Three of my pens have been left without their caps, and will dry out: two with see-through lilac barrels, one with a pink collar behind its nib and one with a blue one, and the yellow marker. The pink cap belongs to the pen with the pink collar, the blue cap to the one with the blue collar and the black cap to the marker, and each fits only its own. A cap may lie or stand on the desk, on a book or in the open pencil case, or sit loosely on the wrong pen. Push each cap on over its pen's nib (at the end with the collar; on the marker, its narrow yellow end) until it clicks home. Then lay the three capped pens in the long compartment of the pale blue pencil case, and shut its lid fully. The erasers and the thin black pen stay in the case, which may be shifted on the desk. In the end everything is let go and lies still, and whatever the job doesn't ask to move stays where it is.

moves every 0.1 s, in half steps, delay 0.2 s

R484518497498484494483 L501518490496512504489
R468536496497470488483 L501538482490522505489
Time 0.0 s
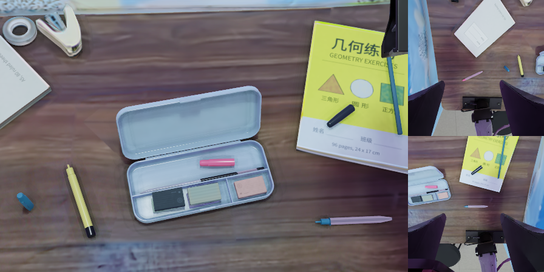C566 R560604321498589545600500505087 L409602316497588548600500506087

R455550491495456484475 L500548474487532509481
R453550489495452482483 L502544470493540510487
R453550489497450480474 L502542466495542510481
R451550489499450480483 L502544464495544510488
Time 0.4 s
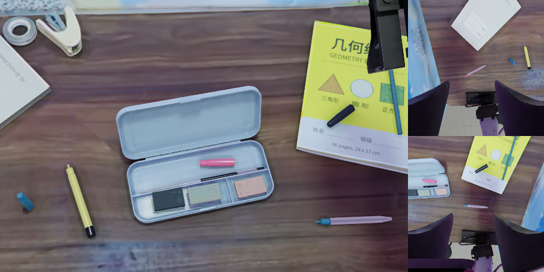C566 R553612320495592540597495523055 L409612312500593537600502495064

R451554489499450478475 L502548464495542508482
R451556491499452478483 L500550466495542508488
R470540496499466482491 L500530476500532506493
R470544498499466482500 L501530478500532506500
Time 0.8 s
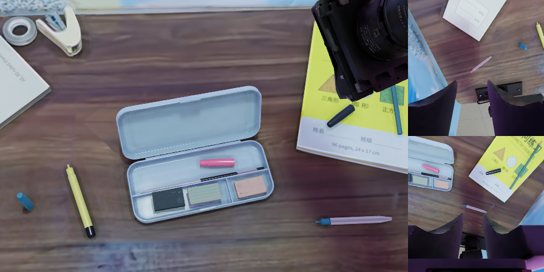C566 R543622318492593536587489549022 L409623305503596529597504476041

R462552499499462480500 L500538476500534506500
R466544498499468482500 L501530478500528504500
R466550498497466482500 L501534478498530504500
R460552499499464482500 L499540478498532506500
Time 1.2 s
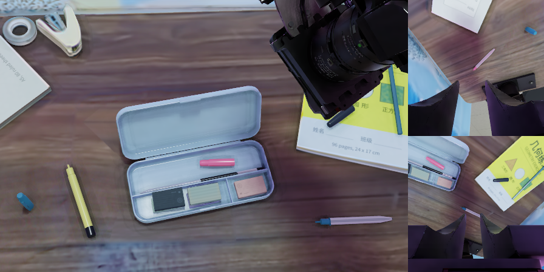C566 R536629316492594532575484564022 L409630300505597523592505462041

R468546498499468484500 L501534480498528504500
R466552496497466482500 L499536480498530506500
R460556497499462480500 L499542478497532508500
R466546498499468484500 L499534480500528506500
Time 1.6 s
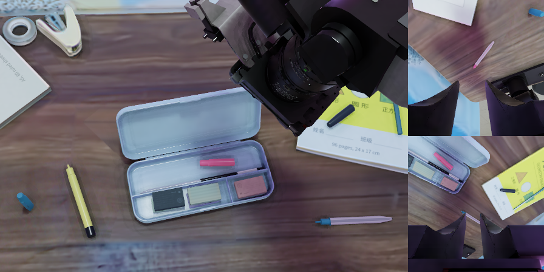C566 R530637316492595529563482575022 L409638297506598518587504450041

R466554496497464482500 L497538480497530508500
R462556499499460482500 L497544480497534508500
R470546498499466484500 L499534482497530508500
R470552494497464480500 L499538484495532508500
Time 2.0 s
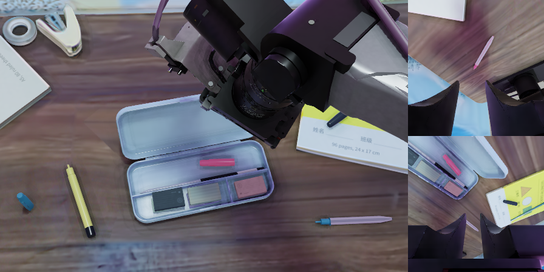C566 R522645315493596527547479586022 L409647292505599512580503439041

R466552498499460482500 L499542486497534508500
R472544500499466486500 L499534486498528506500
R476542498499466484500 L499530488498528506500
R480540501499468486500 L498528494500528506500
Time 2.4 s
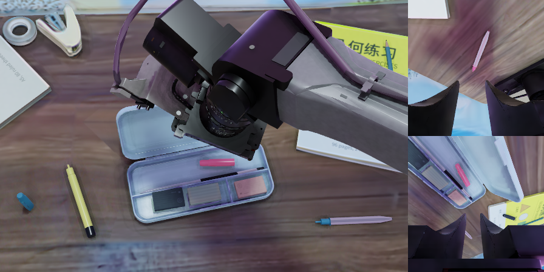C566 R516653314496597523528479594022 L409655287504600505570500429041

R476540498499468486500 L501530490498528506500
R482532499499474488500 L500520494498522506500
R486526501501476490500 L500516498500520504500
R486522503501478492500 L498514502500518504500
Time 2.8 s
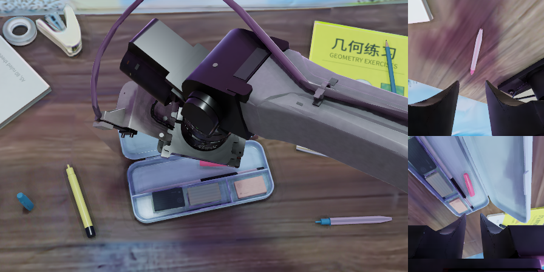C566 R513659313499598520514480597022 L409660285502600501562499422041

R486522503501480492500 L500516498500516504500
R488522501501482492500 L500514500500516502500
R486518503500482494500 L500514498498516502500
R486516503502482494500 L500514500498516502500
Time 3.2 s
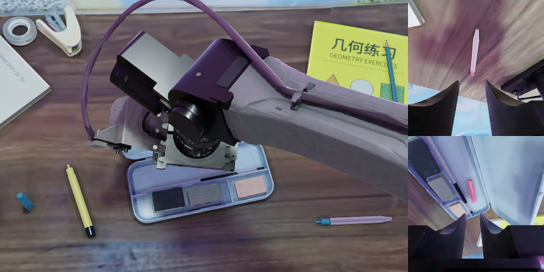C566 R511662313500598519505481598022 L409663284500600499557499418041

R486518503502482494500 L502516500498514502500
R488514501502486494500 L502512502500512502500
R494510502500490494500 L502506502500508500500
R496506504502494496500 L502502504500506500500
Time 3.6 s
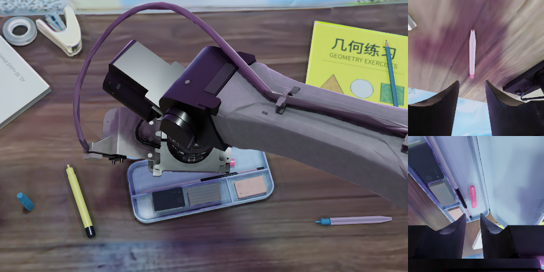C566 R510664313500598519498481598022 L409665283499600498553498415041

R496502504 L502502504
R496502504 L502500506
R496500504 L502500506
R496500504 L502500506
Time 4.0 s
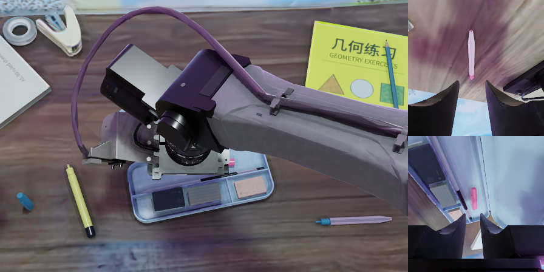C566 R510665312501598519497481598022 L409665283499600497552498415041

R498500504 L500500504
R498498506
R498498504
R496498504
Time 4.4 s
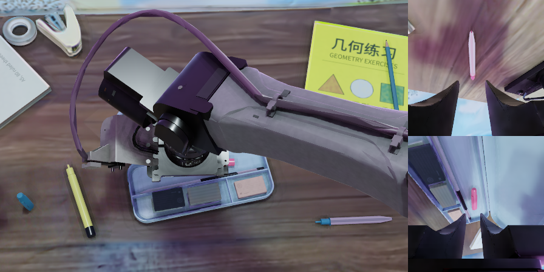C566 R510665313502598519495481598022 L409665284499600497551498414041

R496498502
hold
R496498502
R496496502
R499516508 L496512498
R501536516500498502500 L492524495
R507542511 L491534487
R520546497494498494500 L489538481
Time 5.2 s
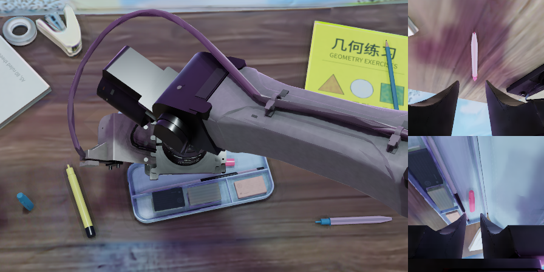C566 R507666315499597522495478597022 L408667285499600500550500413041

R527544492492500493500 L493534485
R526542494492502493500 L497530488
R526544494492502493500 L499528490
R526546494492504493500 L499524490
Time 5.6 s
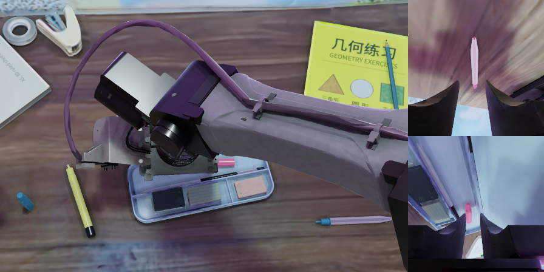C566 R506671316498597523493477597022 L407672284499600499550500413041

R529540492492504493500 L499518490
R529532492492504493500 L499518490
R528526494494504496500 L499520492
R528526494494504496500 L499520490
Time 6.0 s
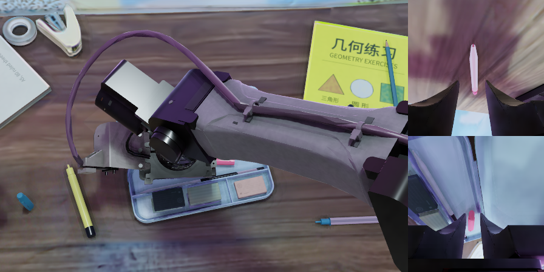C566 R506674316498597522493478597022 L407675284499600499549500413041

R529528492492504493500 L499518490
R531528490492504493500 L499522488
R531528490492504493500 L501524488
R531528488490504493500 L501524486
